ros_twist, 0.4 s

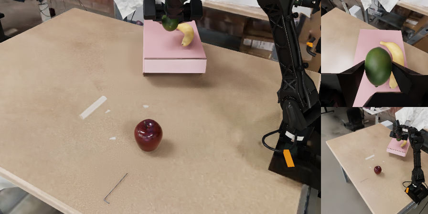R 478 -237 187, 36 -51 -78, -83 -56 -1, 57. Camera 39 628 610, 36 -68 -64, -87 -49 3

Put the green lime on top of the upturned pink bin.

twist: {linear: {x: 0.073, y: 0.006, z: -0.093}, angular: {x: -0.03, y: 0.00, z: -0.08}}
gripper: {position: 0.038}
